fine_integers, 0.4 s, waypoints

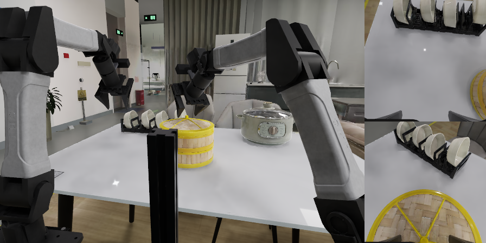R 455 21 177, 63 45 -63, 58 -82 0, 74. L 435 297 204, 63 0 -78, 0 -100 0, 74. Camera -286 -49 329, 96 12 -24, 12 -99 0
45456,2095,17730,-25042,-7928,-11865,7400,43506,29736,20404,-29590,6,-10479,7400

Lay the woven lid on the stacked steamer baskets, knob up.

40690,-1220,23129,-25027,-7911,-11860,7399,43505,29735,20408,-29590,6,-10480,7383
